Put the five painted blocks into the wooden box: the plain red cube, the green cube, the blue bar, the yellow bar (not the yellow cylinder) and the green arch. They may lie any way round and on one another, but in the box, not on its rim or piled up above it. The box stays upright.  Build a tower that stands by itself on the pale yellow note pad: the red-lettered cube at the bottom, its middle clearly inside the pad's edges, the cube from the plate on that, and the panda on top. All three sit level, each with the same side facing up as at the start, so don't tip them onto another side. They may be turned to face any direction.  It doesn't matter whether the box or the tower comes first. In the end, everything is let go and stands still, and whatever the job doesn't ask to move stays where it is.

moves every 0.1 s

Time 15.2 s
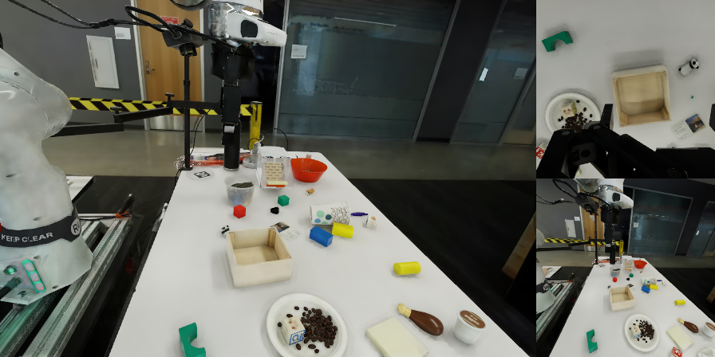C524 R481542375496600498485502599089e366457358

R501509512501505500467
R502519523501509501467
R504528534501513501471
R505526532501512500481
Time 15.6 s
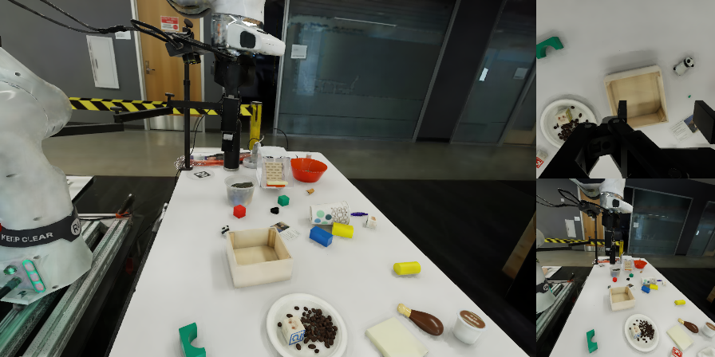C524 R481547380495600499492501600060e369456359

R506528534501513500491
R506528536502515500500
R506531539503516500500
R505526533502513500500
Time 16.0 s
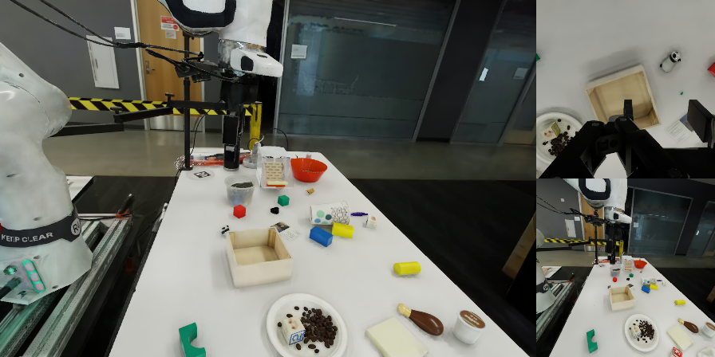C524 R482554389494600500503500600056e374455361

R505527533502514501500
R506528535502515501500
R506531538502516501500
R505527533502514501500
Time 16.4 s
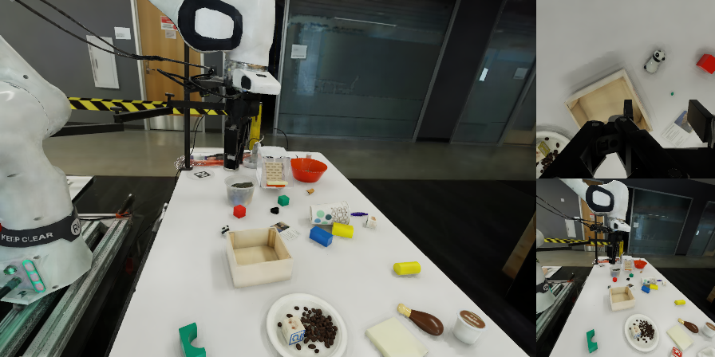C524 R483563399492600502518499598056e382453364

R505529533502514501500
R506530534502515501500
R506532537502516501500
R505527532501513501500
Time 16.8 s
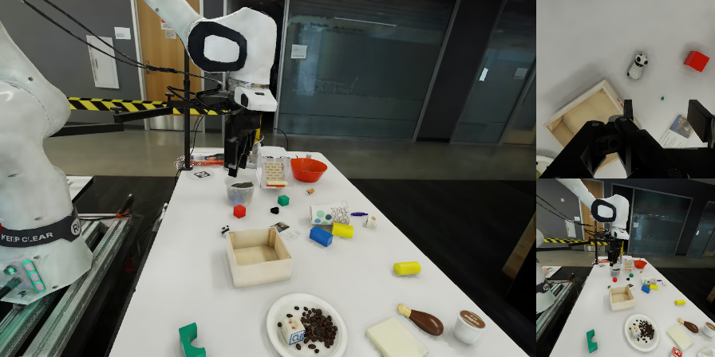C524 R484572408491600505531498595056e390453367

R505529533501514501500
R507530534502515502500
R508533538502517502500
R508527533502514502500
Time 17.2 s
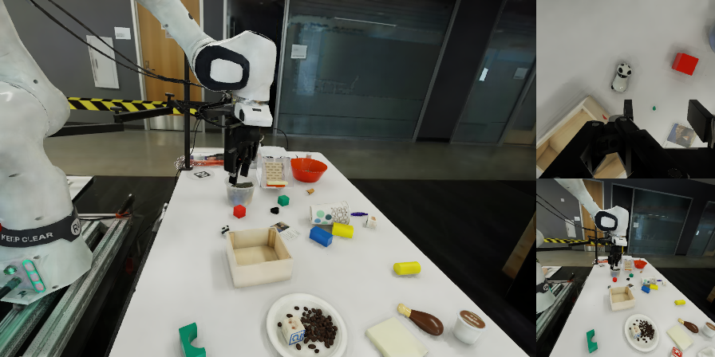C524 R484581416491599506543499590056e398453369

R508530533502514502500
R508532533502515502500
R508535534502516502500
R506531531502514502500
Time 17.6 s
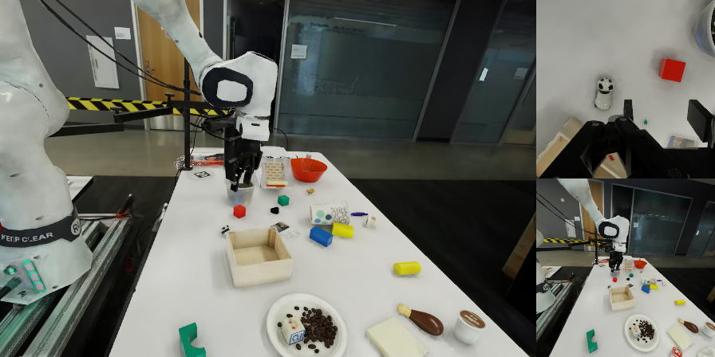C524 R485590423490599508555499584056e408455373

R506530526502512502500
R506526521502511502500
R506523518502511502500
R505520516501510502500
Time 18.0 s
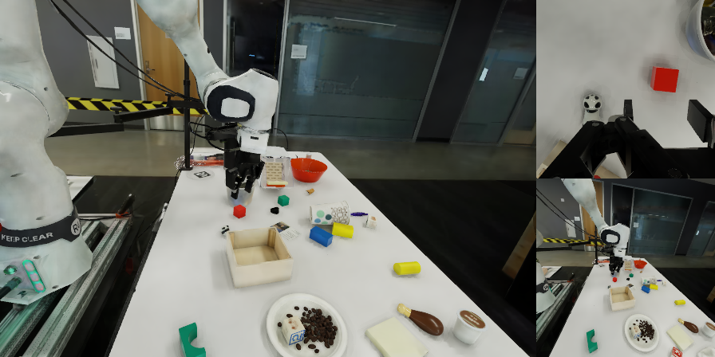C524 R486598427488599510562500578056e416457375

R505516515501508501500
R505513514501507500500
R504511512501506500500
R504509511501506500500
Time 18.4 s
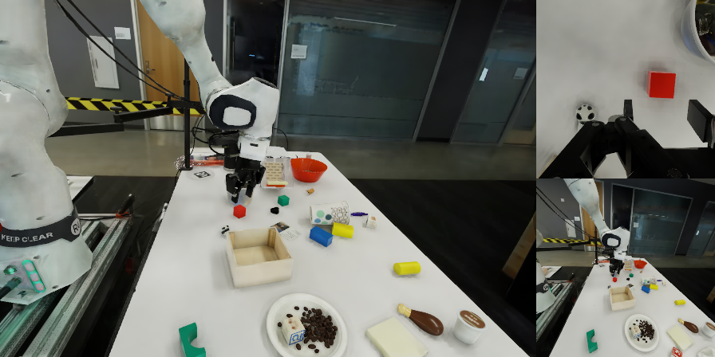C524 R486602429487599511566500575056e420459377

R504509510501505500500
R504509510501505500500
R503507510501505500500
R503504509501504500500
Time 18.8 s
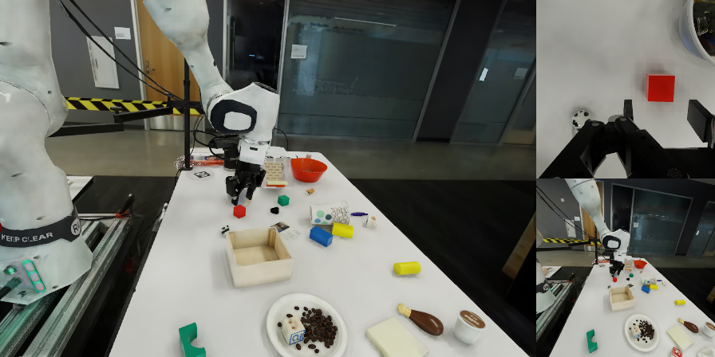C524 R486605430487599511568501573056e423460377

R503502508501503499500
R504500507
R503499506
R503499506
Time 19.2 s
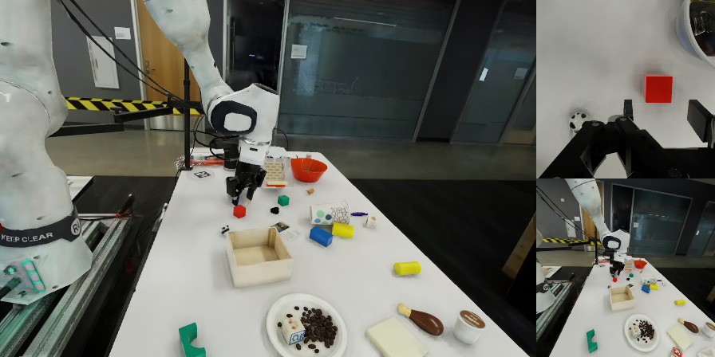C524 R487606431487599511569501572056e423460378

R502499505
R501500503
hold
hold
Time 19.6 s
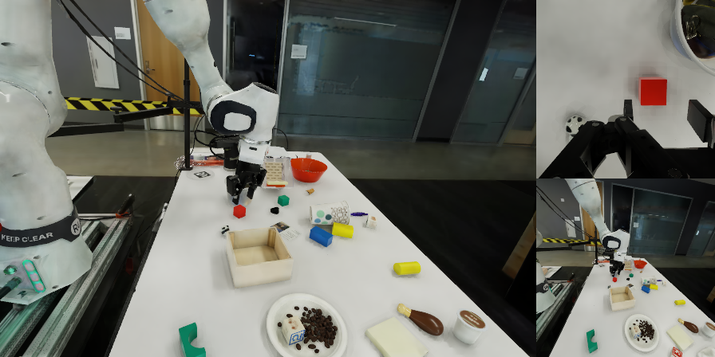C524 R487605432488599512570500571056e423460378

hold
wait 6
R501511503
R502523505
R501530506
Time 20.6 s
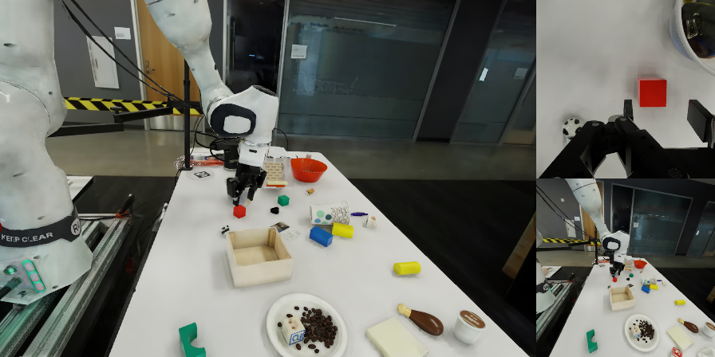C524 R487608433489599513570499571056e425462379

R500532506
R500527504
R500520502
R500510499500499500460
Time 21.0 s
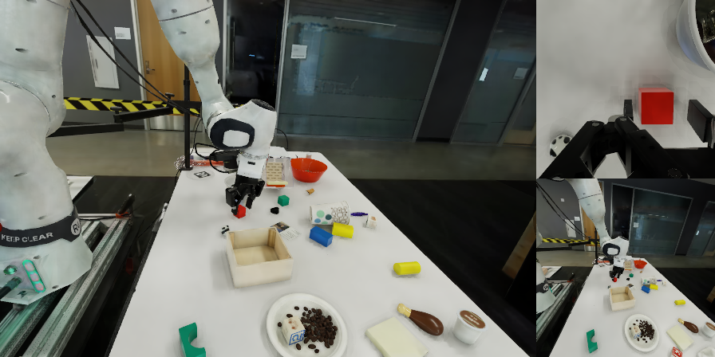C524 R486616434488598513570499571056e431465381

R499502497499499500460
R500498497499499500460
R500497497499499500460
R500497497499499500468
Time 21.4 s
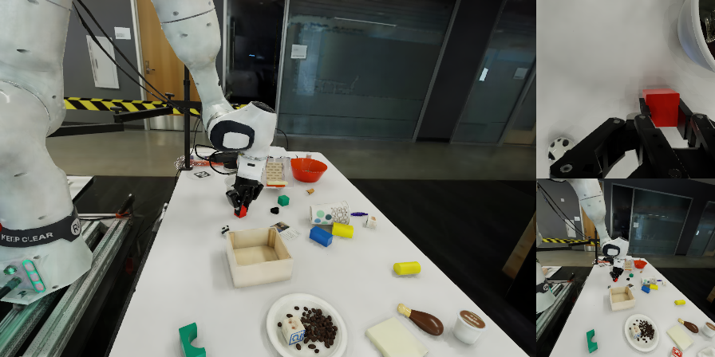C524 R486617434487598513571500571028e432465381

R500497497499499500472
R501475492499499500472
R501452488499499500472
R501438484499491499490
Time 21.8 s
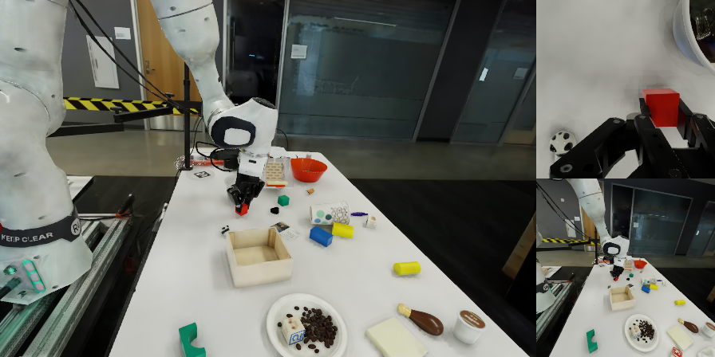C524 R487612434488598513570499571028e429464380

R499431480499483499490
R498438469499477499490
R497449459498474499490
R498466449498473500490
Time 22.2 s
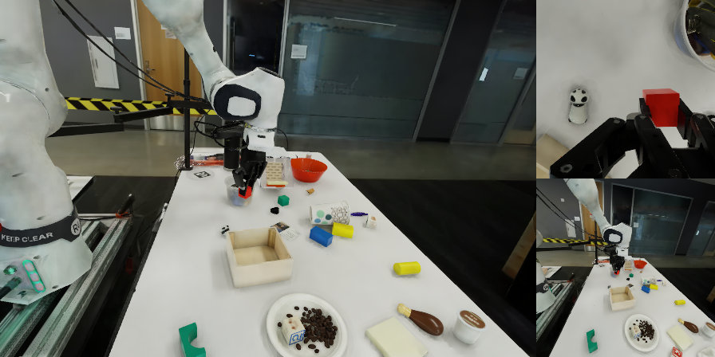C524 R489595428488599511555498583028e417458375

R498479442498473500490
R496489452498479500490
R495494452498480501490
R495496451498478501490
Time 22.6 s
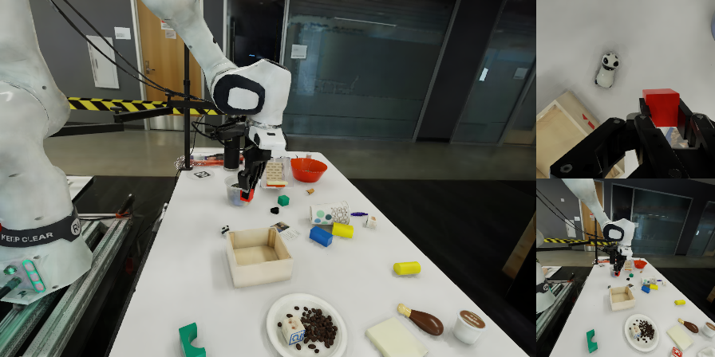C524 R491592416487599508537497593028e413456372

R494496458498481501490
R496496454498480501490
R496495451498478501490
R495495458498481501490
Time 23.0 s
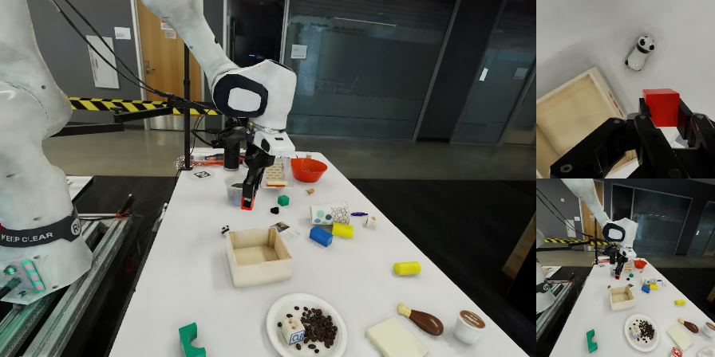C524 R493592404486599505520498598028e412456370

R496495455498480501490
R496495452498478502490
R495495459498481502490
R495497458499481502490
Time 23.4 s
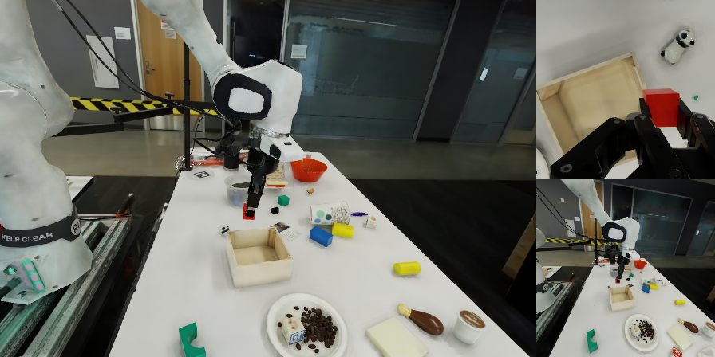C524 R495592393485599502502499600028e412455368

R495498460499482502490
R494499461499482502490
R493499469498486502490
R493502474498487502490
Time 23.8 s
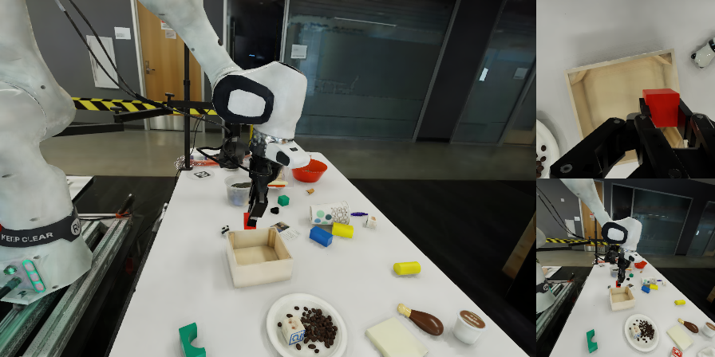C524 R495593385485599500489499599028e413455367

R493504479499488502490
R493506481499489502490
R494508482499490502490
R496508483499491502490
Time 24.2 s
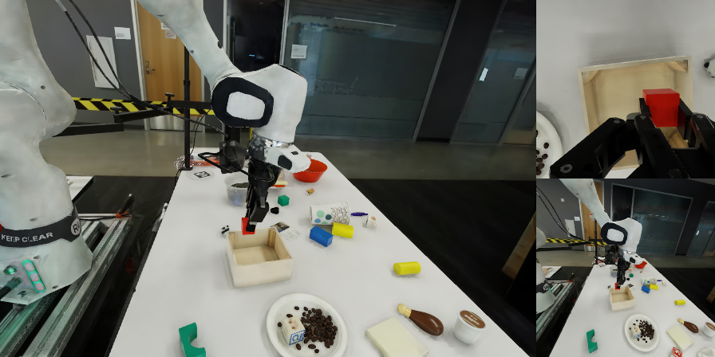C524 R495594381484599498481499598028e413456367

R497509485499491501490
R498509485499491501490
R499509485499491500490
R500507487500493500490
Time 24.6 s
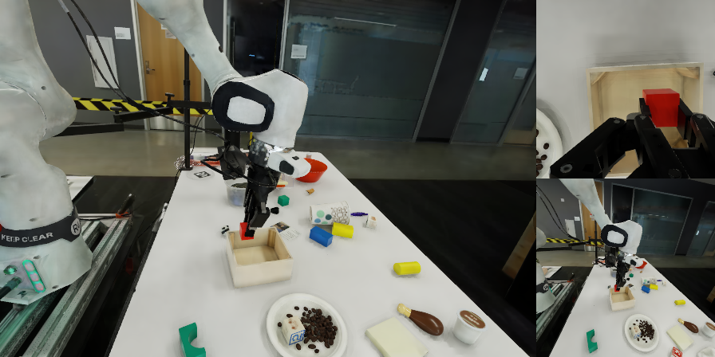C524 R494596379483598497475499597028e415456366

R500505489500495500490
R499504491500496500490
R500502493500496499490
R500502494500497499490
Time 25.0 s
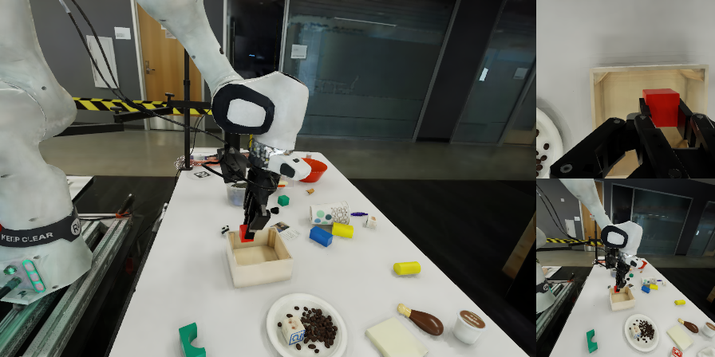C524 R494597378482598497474499596028e415456366

R500502494499497499490
R499502494
R498502496
R498501499
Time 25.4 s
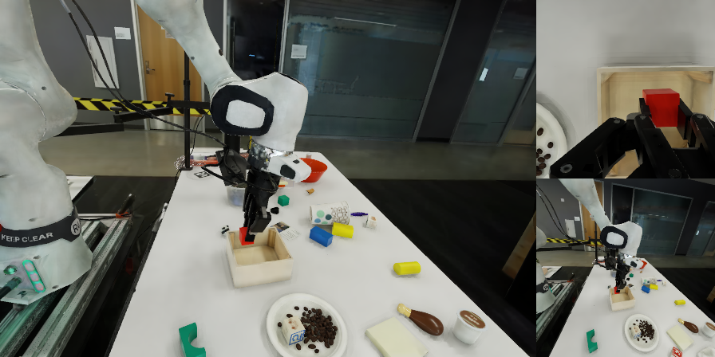C524 R494597376483598496472499596028e415456366

hold
hold
hold
hold
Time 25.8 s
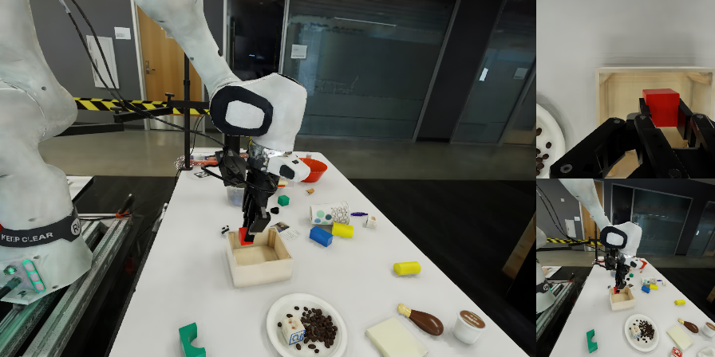C524 R494597377483598495471500596028e415456366

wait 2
R500514499
R499527499
R498534498
R499537499
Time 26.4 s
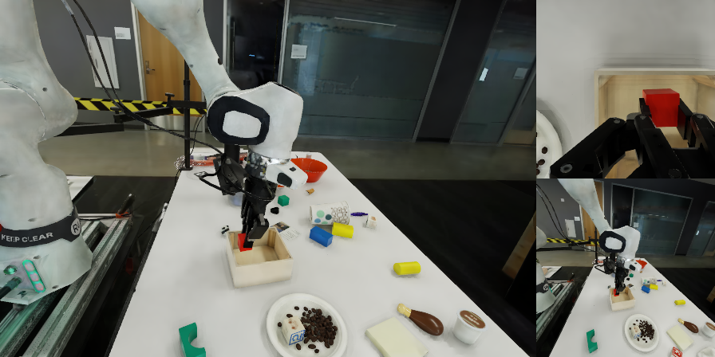C524 R494602376484599495470500596028e418457366

R501534500
R503529501
R504524501
R504520500
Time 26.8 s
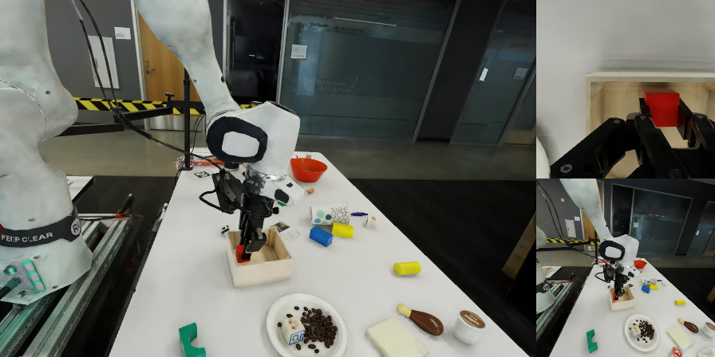C524 R493611376484599496469499595028e425460367

R505516500
R505514500
R506513499
R506511499
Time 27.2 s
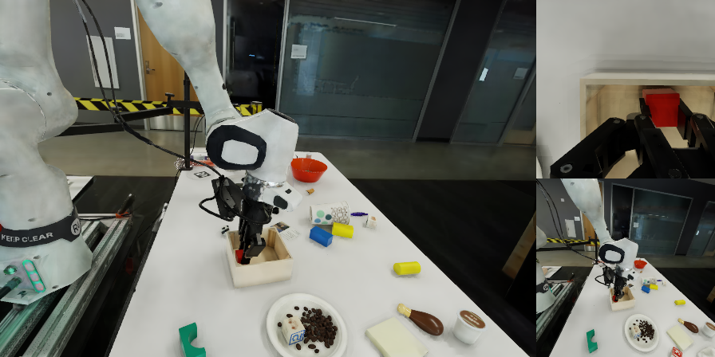C524 R493614377484599496469499595028e428461367

R504507499
R502503498
R502501498
R502501498
R502501498
R502501498
R502501498
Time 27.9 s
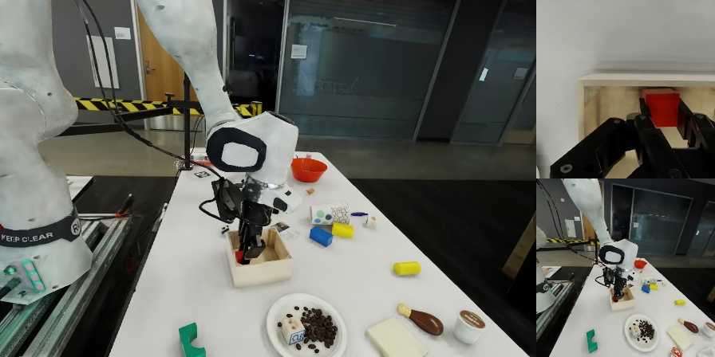C524 R493615377484599496469499595028e428461367

R502501498
R502501498
R502501499
R502501500
